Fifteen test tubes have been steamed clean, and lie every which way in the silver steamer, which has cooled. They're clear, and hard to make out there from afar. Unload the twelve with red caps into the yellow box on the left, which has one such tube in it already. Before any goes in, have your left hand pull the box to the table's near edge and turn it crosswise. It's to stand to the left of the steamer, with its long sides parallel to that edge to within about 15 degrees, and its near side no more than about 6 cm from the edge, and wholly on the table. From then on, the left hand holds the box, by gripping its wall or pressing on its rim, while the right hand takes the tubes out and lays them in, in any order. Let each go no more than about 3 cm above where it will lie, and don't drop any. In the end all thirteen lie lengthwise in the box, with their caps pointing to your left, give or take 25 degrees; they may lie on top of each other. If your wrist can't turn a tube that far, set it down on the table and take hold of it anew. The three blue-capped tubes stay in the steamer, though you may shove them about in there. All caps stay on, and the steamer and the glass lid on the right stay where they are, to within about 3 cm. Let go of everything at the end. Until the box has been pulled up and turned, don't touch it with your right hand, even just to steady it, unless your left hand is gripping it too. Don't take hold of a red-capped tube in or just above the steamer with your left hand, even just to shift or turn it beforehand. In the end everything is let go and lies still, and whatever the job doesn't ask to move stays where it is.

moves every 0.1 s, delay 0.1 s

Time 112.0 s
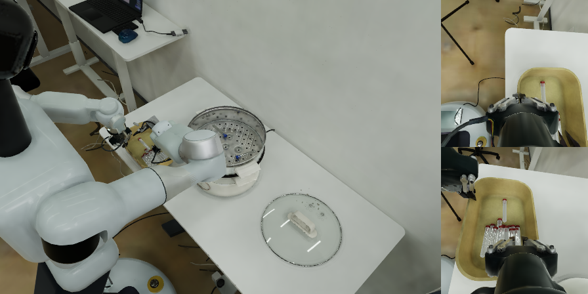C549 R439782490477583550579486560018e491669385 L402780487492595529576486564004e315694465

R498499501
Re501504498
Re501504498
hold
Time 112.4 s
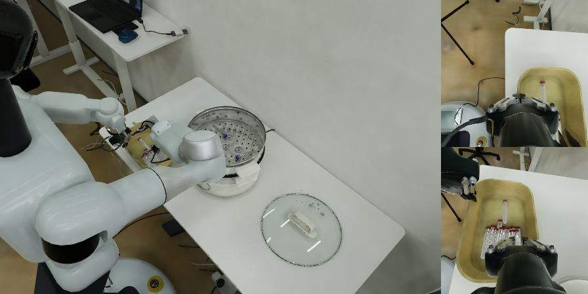C549 R438781490476583550579486560018e491670385 L402780487492595529576486564004e315694465

R502501499
R502501499
R502484495 L500500500500500500528
R502468491 L500500500500500500528
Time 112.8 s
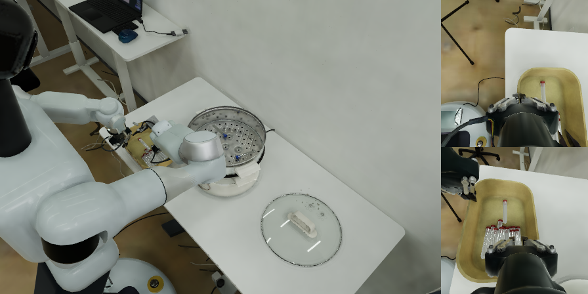C549 R438781489476583550579486560018e492669384 L402780487492595529576486564006e315694465

R504451488499500499500 L500500500500500500521
R506446483497499498500 L500500500500500500506
R507444480494498497500 L502479494499504497500
R508446477492497496500 L503458488499507493500
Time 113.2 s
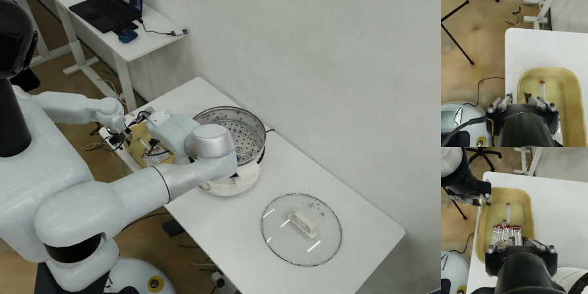C549 R439765482478587545578489561018e498658380 L402779486493596529576486563030e314692465

R508451477493497495500 L505447488501509491500
R509457476493497495500e495429502 L504449485500509492500
R509476486496498496500e494452502 L503470490500505495500
R506489499500499497500 L502489498
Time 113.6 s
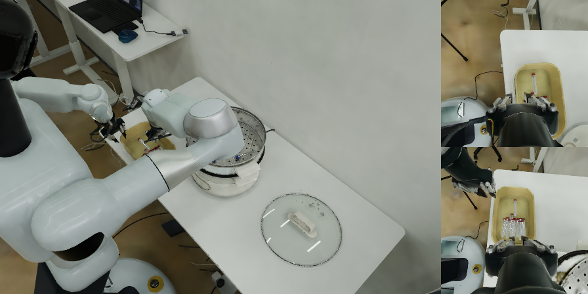C549 R442748472480592534576493564018e499638379 L403761482506596528580479556030e306680467

hold
hold
hold
hold
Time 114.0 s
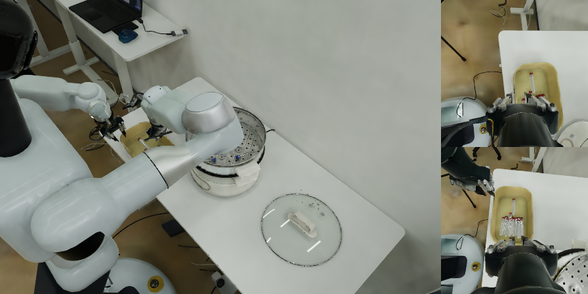C549 R442747472481592534576492565018e499634379 L403760481507596528581478555030e306678467

hold
hold
hold
hold
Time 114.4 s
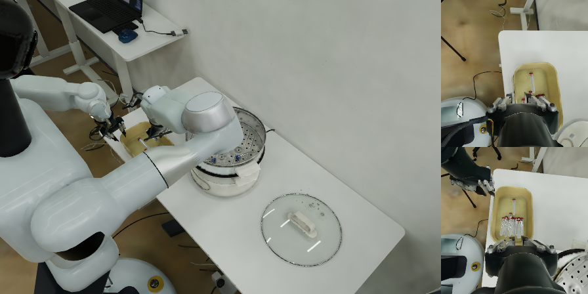C549 R442747472481592534576492565018e499634379 L403760481507596528581478555030e306678467

hold
hold
hold
hold
